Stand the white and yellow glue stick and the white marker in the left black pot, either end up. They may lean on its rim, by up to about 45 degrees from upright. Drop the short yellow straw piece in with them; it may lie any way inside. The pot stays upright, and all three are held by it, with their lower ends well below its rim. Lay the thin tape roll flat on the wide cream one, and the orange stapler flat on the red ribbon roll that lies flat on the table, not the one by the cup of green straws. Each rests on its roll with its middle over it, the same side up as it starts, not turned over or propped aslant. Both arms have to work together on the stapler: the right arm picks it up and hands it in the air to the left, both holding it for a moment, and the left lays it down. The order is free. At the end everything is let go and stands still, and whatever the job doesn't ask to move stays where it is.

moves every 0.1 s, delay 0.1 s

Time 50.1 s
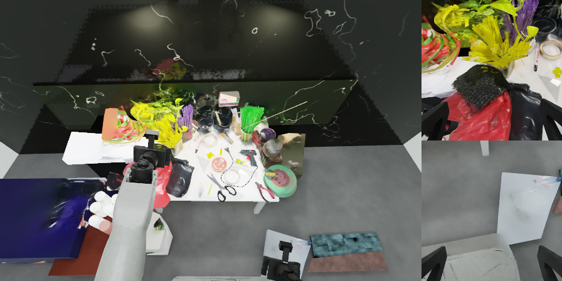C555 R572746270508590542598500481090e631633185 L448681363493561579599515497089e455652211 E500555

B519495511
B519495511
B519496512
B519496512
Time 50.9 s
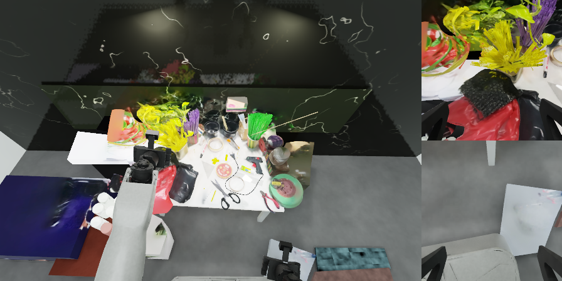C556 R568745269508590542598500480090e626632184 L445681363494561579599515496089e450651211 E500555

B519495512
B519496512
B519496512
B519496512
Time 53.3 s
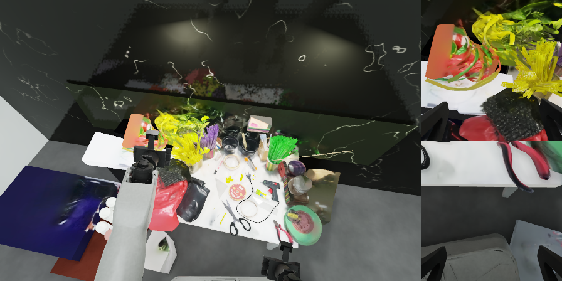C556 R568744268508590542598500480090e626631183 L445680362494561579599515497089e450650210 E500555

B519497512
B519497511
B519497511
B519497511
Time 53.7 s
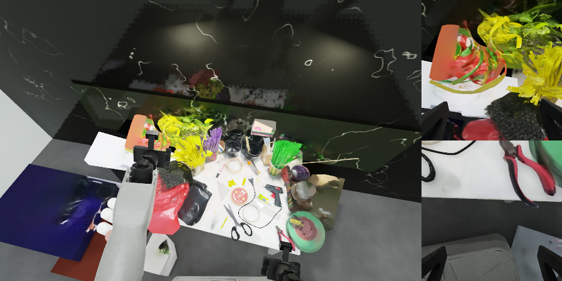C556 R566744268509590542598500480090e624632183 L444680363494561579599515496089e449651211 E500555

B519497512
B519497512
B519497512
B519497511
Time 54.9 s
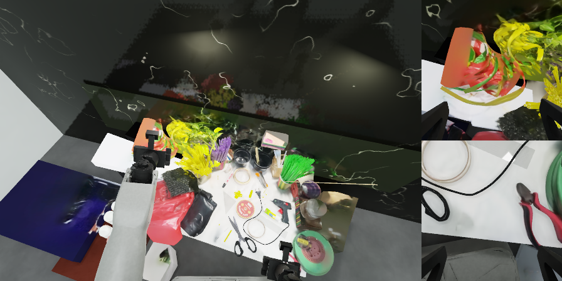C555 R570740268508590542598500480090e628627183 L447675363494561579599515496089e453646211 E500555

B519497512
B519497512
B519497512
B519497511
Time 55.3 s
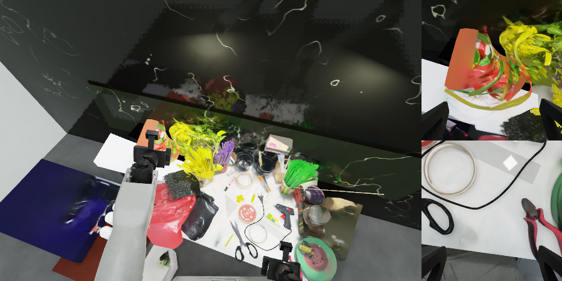C556 R569744266508590542598500480090e627631181 L446679360494561579599515496089e452650208 E500555

B519497511
B519497511
B520497511
B520497512
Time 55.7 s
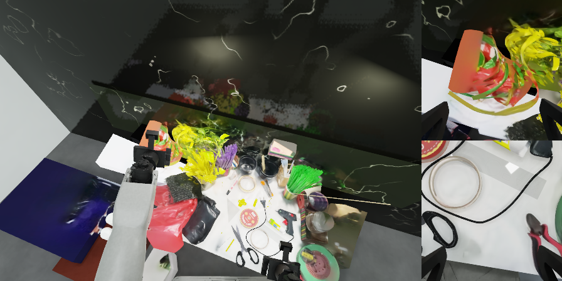C556 R564747271509590542598500479090e621634185 L442682365494561579599515496089e446653214 E500555

B520496512
B519496512
B519496511
B519497511
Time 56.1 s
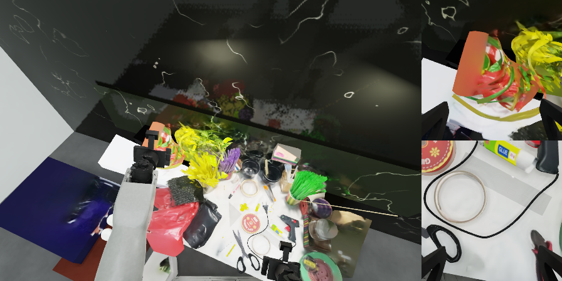C555 R567743270509590542598500480090e625631184 L445679365494561579599515496089e449650213 E500555

B519497511
B519497511
B519497512
B519497512
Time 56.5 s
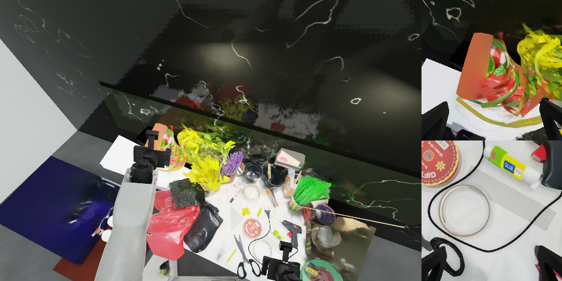C556 R564745268509590542598500479090e621633183 L441681363495561579599515495089e446652211 E500555

B515498508
B510498504
B505499502
hold
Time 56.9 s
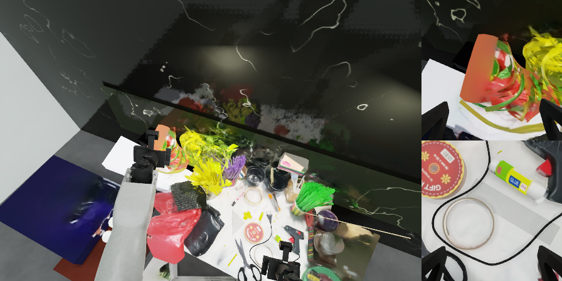C556 R564746268509590542598500479090e621633182 L442682363495561579599515495089e446652211 E500555

hold
hold
R500509504500499500460
R500518508500499500460
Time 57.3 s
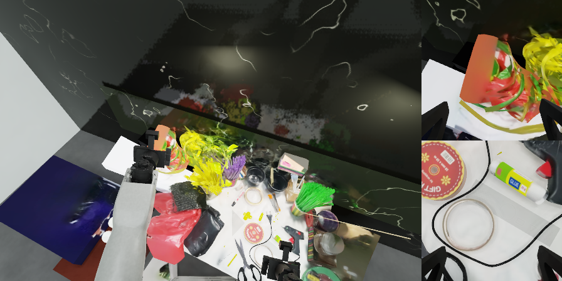C556 R564746268509590542598500479082e621634183 L442682363495561579599515495089e446652211 E500555

R501527512500500499460
R497529516500500500469
R495527513500500501485
R496524511
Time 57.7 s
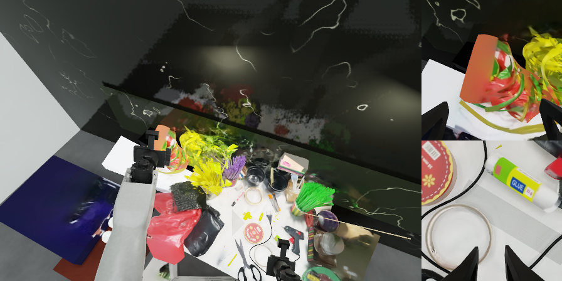C556 R566757271509591541598500480023e616637186 L442682363495561579599515495089e446652211 E500555

R497518506e484509504
R497514503
R496507499
R497502500
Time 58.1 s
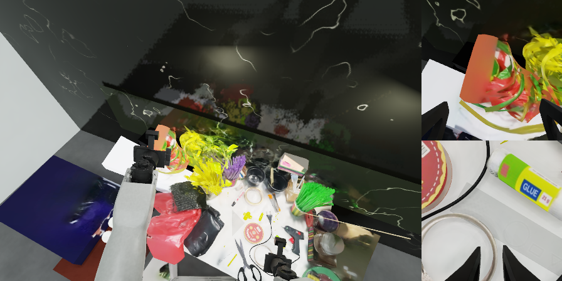C556 R565763273509591542598500480022e611641189 L442682363495561579599515495089e446652211 E500555

R499500501500500500479
R499500501500500500479
R499500500500500500493
hold
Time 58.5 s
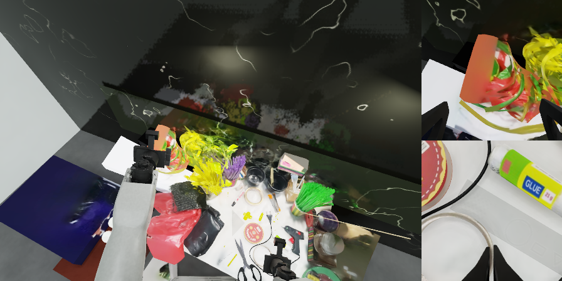C556 R565764273509591541598500480004e611641189 L442682363495561579599515495089e446652211 E500555

hold
hold
R502491497
R506482493
R508472497500498500498
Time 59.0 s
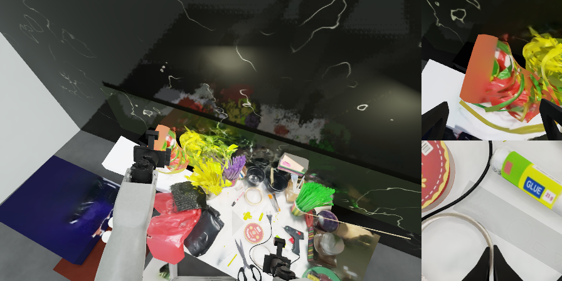C556 R564762273508590542598501480004e612640188 L442682363495561579599515495089e446652211 E500555

R514468502500497499498
R511475519500496499497
R504484533500495500497
R499488541500495500498
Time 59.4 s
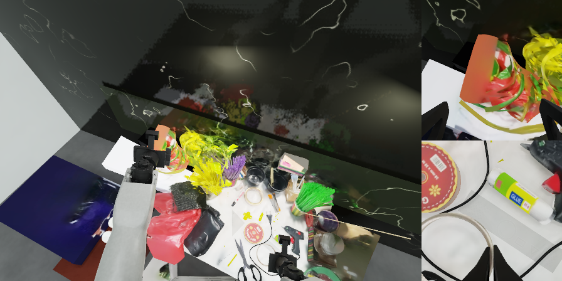C556 R567752275507591541599499485004e619636187 L442682363495561579599515495089e446652211 E500555

R499491529
R499493527501497500498
R497495528500496501498
R496495534499494501498
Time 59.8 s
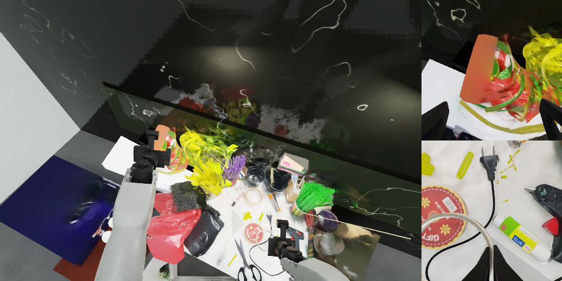C556 R567749288505590542600499490004e619637195 L442682363495561579599515495089e446652211 E500555

R498494528501497500498
R499493531501497500498e495504516
R496497530500496500498
R495498535500495500498
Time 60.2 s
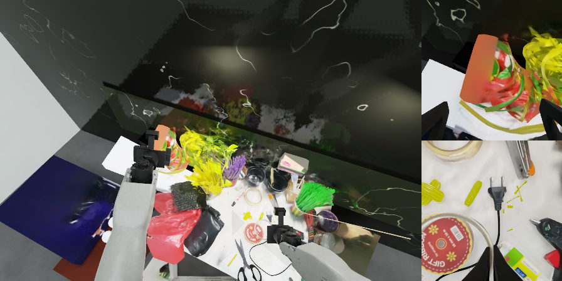C556 R567747300502591542600500496004e618639202 L442682363495561579599515495089e446652211 E500555

R496496527501497500498
R498496530501496500498
R498500532500495500498
R498500537500495500498
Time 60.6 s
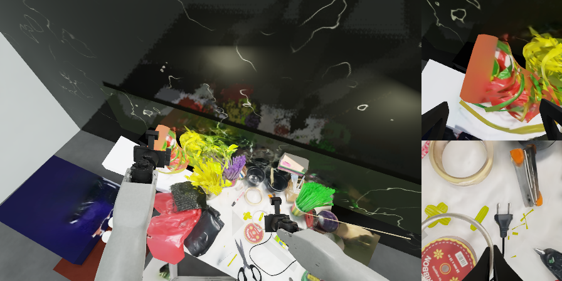C556 R565747310499591542600500502004e616640210 L442682363495561579599515495089e446652211 E500555

R497496529501497500498
R497496527501497500498
R498500524500496500498
R498503521500496500498
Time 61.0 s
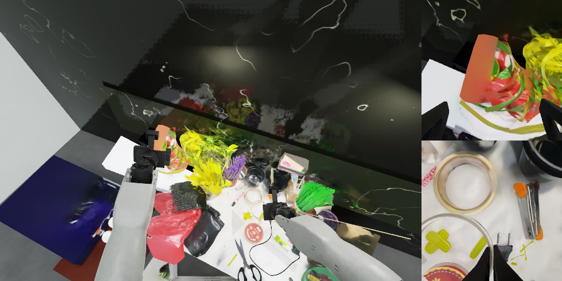C556 R564746322497590543600500508004e614641219 L442682363495561579599515495089e446652211 E500555

R498500521
R498498518500498500498
R498499511
R498500508
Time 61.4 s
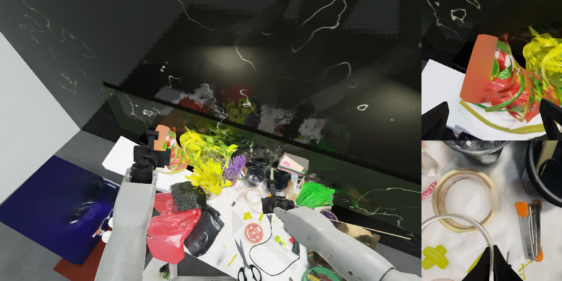C556 R564747329495590542599500511004e612641225 L442682363495561579599515495089e446652211 E500555

R499501507500499500498
R499501506
R499500507500498500498
R498499509
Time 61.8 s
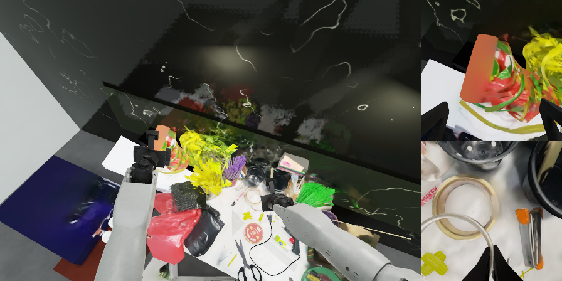C556 R564747332494590542599500513004e611641227 L442682363495561579599515495089e446652211 E500555

R499499509
R499500506
R499500502
hold
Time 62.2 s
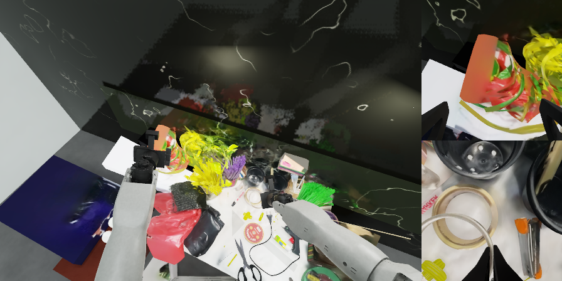C556 R564747335494590543599500513004e610641230 L442682363495561579599515495089e446652211 E500555

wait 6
R499504506
R499509513
R498513521
R496513527
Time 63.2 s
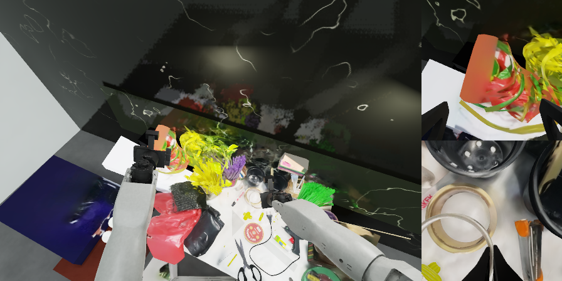C556 R564750336494591541599500514004e608641232 L442682363495561579599515495089e446652211 E500555

R496512521
R497510513
R499509505
R500510500
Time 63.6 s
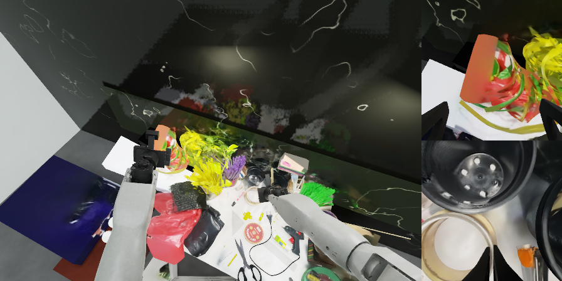C556 R563755343494590542599500514004e601642239 L442682363495561579599515495089e446652211 E500555

R500505500
R499501501
R499499502501499500514
R499499502501499500512
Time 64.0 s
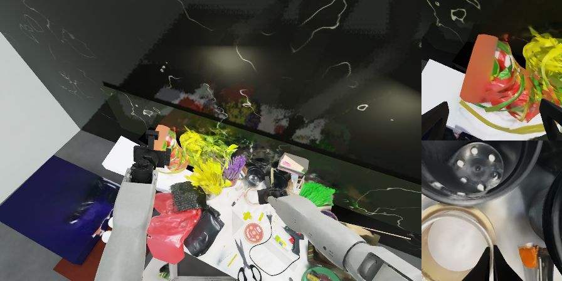C556 R563758342494591542599500514004e600642239 L442682363495561579599515495089e446652211 E500555

R499499502501500500509
R500499502
hold
hold
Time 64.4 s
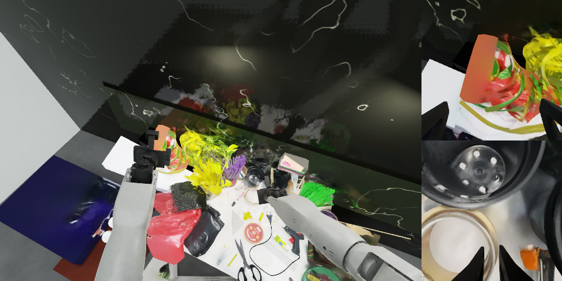C556 R563757343494590542599500515015e600642239 L442682363495561579599515495089e446652211 E500555

R500491500
R501483499
R506474491503500501500
R519471484506502501500
R527479472508503500533
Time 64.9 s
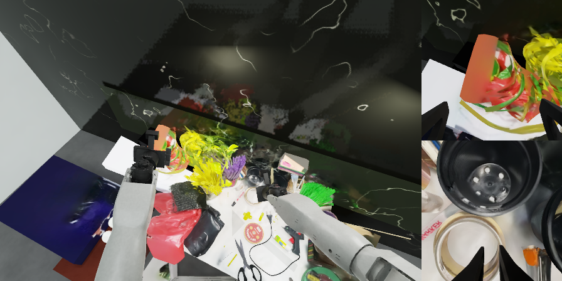C556 R561748343492588547599501515015e605641235 L442682363495561579599515495089e446652211 E500555

R530487465509503500533
R523491467508502500519
R521497466509502500500
R522500468511503501500
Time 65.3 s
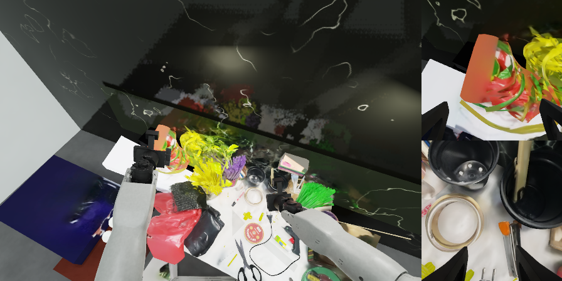C556 R570742333494581558599500511047e617639221 L442682363495561579599515495089e446652211 E500555

R519502473509502501500
R519509475506501500500
R516510481505501500500
R513509486505501500500
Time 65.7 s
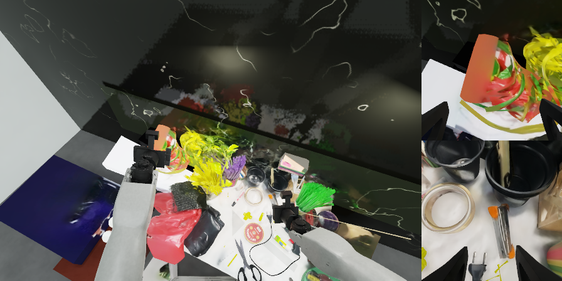C556 R575742324494572569600501508047e622637211 L442682363495561579599515495089e446652211 E500555

R511508487504501500500
R510507489503501500500
R507505492
R505506496
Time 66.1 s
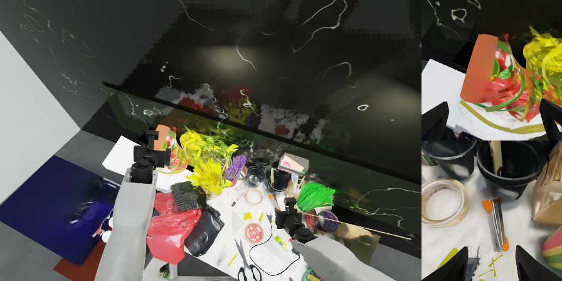C556 R578745320494568573600501507047e622637208 L442682363495561579599515495089e446652211 E500555

R504507499
R503508499
R501508500
R499507500
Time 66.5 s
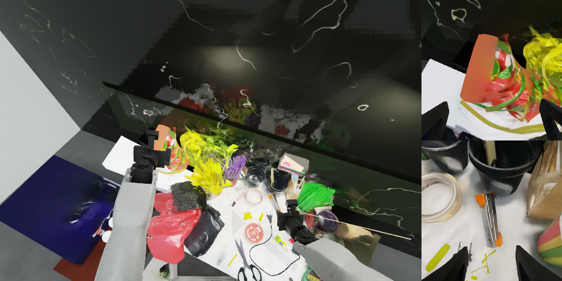C556 R580747319495568573600500506047e621637208 L442682363495561579599515495089e446652211 E500555

R499504500
hold
hold
hold
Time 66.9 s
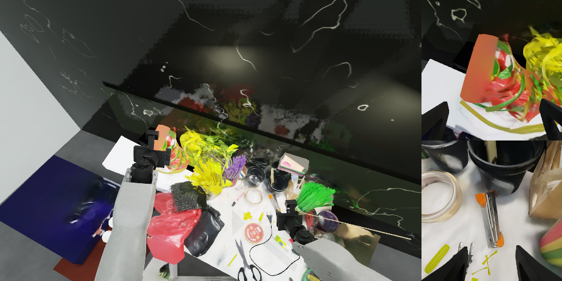C556 R580748319495568573600500506047e620638209 L442682363495561579599515495089e446652211 E500555

R502501499500497500500
R504502498500493500500
R506508503500491499500
R511514508501491498500
R508519516501495499500
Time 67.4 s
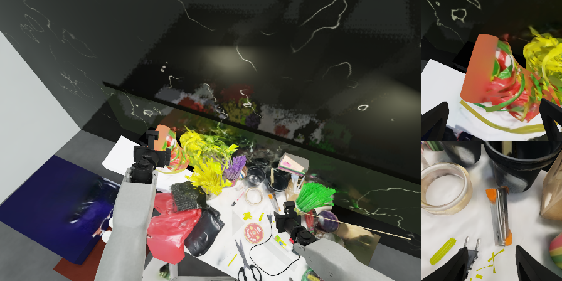C556 R579751319487568572599501517047e620638210 L442682363495561579599515495089e446652211 E500555

R501523520
R492520516
R488516510
R494512505
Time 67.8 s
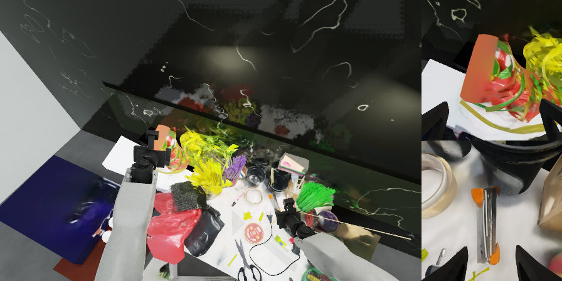C556 R581759325485567572598500520047e614641217 L442682363495561579599515495089e446652211 E500555

R501512503
R502507502
R502503501
R500499501500500500460
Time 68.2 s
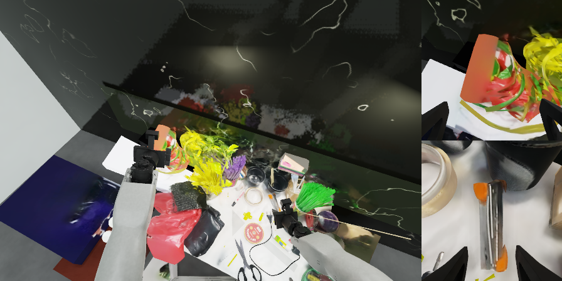C556 R580763326486568572598500519047e610643220 L442682363495561579599515495089e446652211 E500555

R498499501500500500460
R499499500500500500469
R499499500500500500482
R499500500500500500482
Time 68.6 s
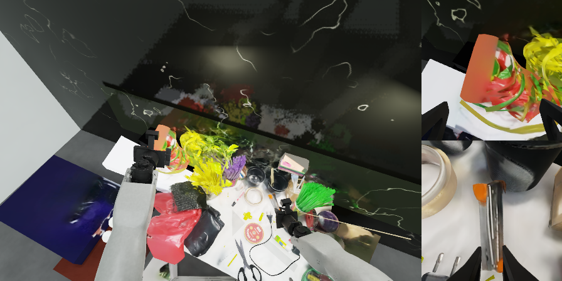C556 R580763326486568572598500520020e610643220 L442682363495561579599515495089e446652211 E500555

R500500500500500500481
R502491496 L504502491500504501500
R504483492 L509505482499507501500
R504478488501498500490 L512509472499510502500
R511479485500498498490 L513512466499512503500
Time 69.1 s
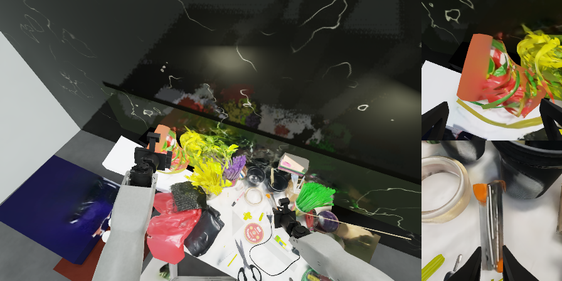C556 R576758325483567572598501521020e613641217 L445682359500560580598515489089e443652207 E500555

R511481486500498498490 L512511467499512503500
R503483489501494498490 L511510467498512504500
R496486490501490496490 L512510467499512504500
R492486491501488496490 L514508467499513503500
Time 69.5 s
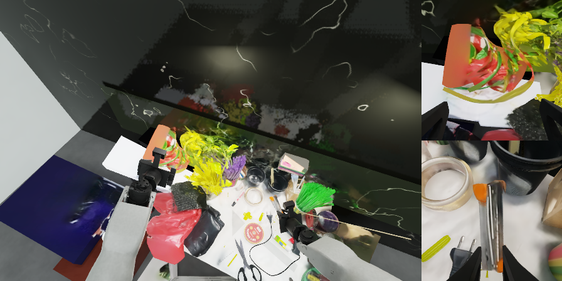C556 R578752319481567571596498527020e622637212 L451687346511562578594518472089e434649196 E500555

R492486491501488496490 L513509467499513503500
R494487493502487496490 L513511465499513503500
R495487494502487496490 L513511466499513503500
R494487495502488497490 L515511466499513503500
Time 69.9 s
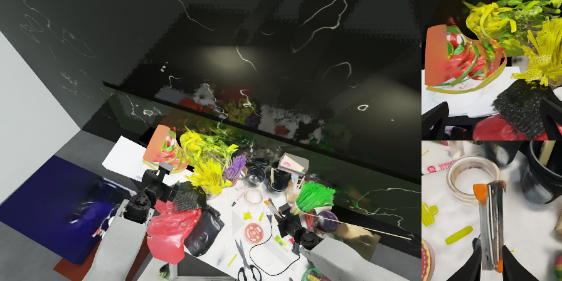C556 R573747315472568568589493544020e628633212 L457689334523563574587521456089e424645187 E500555

R493487494502488497490 L516510467499513503500
R493488494502488496490 L515510469499513503500
R493489493503487496490 L517511470500514503500
R492488493503487497490 L519511471500514503500
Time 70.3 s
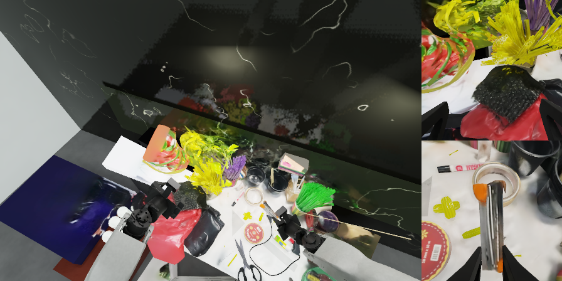C556 R568743311463568564579487560020e632629213 L464693321534564569577523440089e416640181 E500555

R493489494503489497490 L518510474500513502500
R493489494504488497490 L520510476501513502467
R491490493504487497490 L522511476501514502467
R493490494503488498490 L520511478501513502481
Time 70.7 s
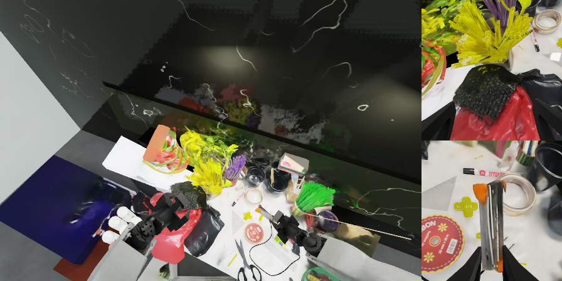C556 R564740307455567559566481572020e636626214 L473697311545564562563526427066e409636179 E500555

R493490495504488498490 L521512481501512501500
R491490494505487498490 L524514482502513501500
R492491495504489498490 L523513484502513501500
R492491494504489498490 L524511488502513501500
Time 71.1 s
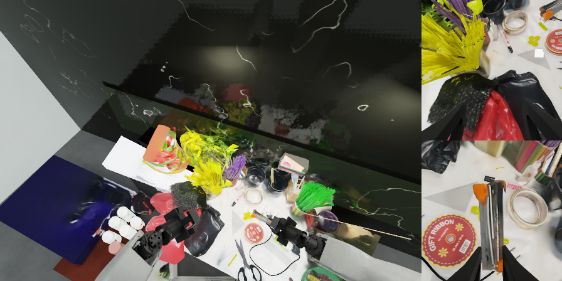C556 R559737304447565554552475582020e638624216 L484703302555564554548528417055e406635180 E500555

R491491493505487498490 L525511491503513501500
R492491494505488499490 L523510493503512501500
R492492495505489499490 L526511493503512500500
R491492493505488499490 L529513494503513500500
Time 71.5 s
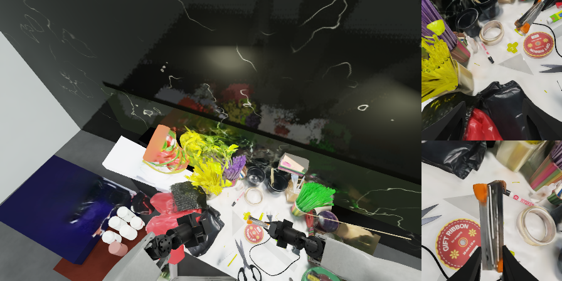C556 R554734300439564547536469588020e640622218 L494707297564562545532531411055e406636185 E500555

R491492493504489499490 L528513496503512500500
R492492494504489499490 L529511499504511499500
R492493494505489498490 L533511499504512499500
R493493495505489499490 L533512498504512499500
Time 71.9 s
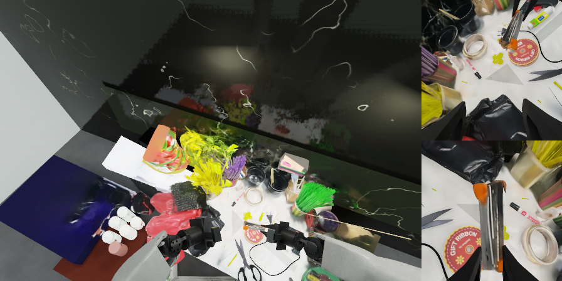C556 R550732296433563540520463591020e641621219 L505713293571561536516535408055e409639191 E500555

R495494497503492500490 L530509501504511499500
R498496499502495500490 L524508502503509499500
R499497500502497499490 L519507502502507500500
R500497500 L516505501502505500500
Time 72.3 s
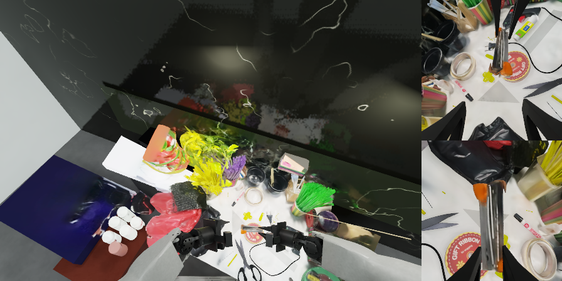C556 R547730294430562536510459591020e641621221 L516717292576558528503539408055e414643197 E500555

R500498499501498500490 L515504499502505499500
L510503499501503499500
R502499501 L507503500500503500500
R503500501 L507502500501503500500
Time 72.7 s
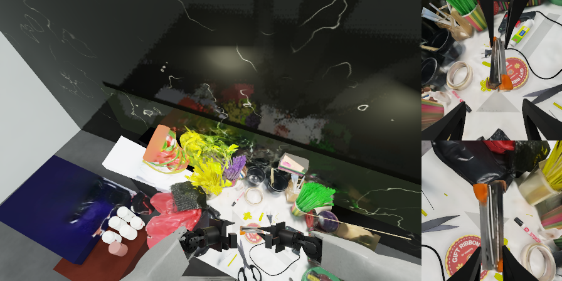C556 R546730294429561535507458590020e641620221 L521719292578557524498541409055e417644200 E500555

R503500501 L508502501501503500500
R503500501 L509502500501503499500
R503500501 L509502499501503499500
R503500501 L508502499
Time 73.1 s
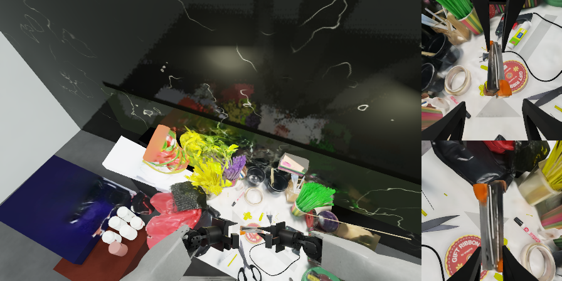C556 R546730294429561535507457590020e641620221 L523720291579557522495542409055e418645202 E500555

L505501500
L503500500
hold
hold
